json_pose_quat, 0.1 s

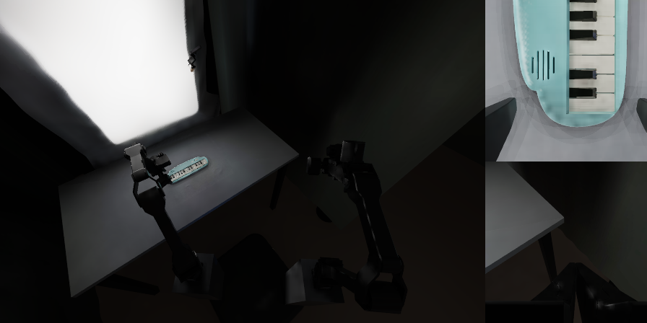R 353 -256 280, 77 -1 -64, -2 -100 -1, 0. L 420 471 42, 21 -28 -94, -79 -62 0, 86. Camera -112 38 863, 62 4 -78, 5 -100 -1
{"right": {"position": [0.353, -0.256, 0.280], "rotation": [0.001, -0.904, 0.012, -0.427], "gripper": 0.000}, "left": {"position": [0.420, 0.471, 0.042], "rotation": [0.079, 0.885, -0.430, 0.159], "gripper": 0.086}}

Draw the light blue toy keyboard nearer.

{"left": {"position": [0.420, 0.471, 0.034], "rotation": [0.078, 0.886, -0.429, 0.158]}}
